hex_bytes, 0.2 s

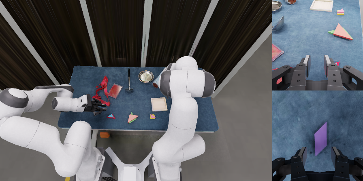R 344 1077 687, 0 100 -1, 88 0 -48, 43. L -218 1026 496, 79 58 20, 24 1 -97, 24. Camera 1127, 1 85 53, 100 -1 0

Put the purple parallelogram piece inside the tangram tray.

83F8188097F88047D97FD800800800800800800B6A
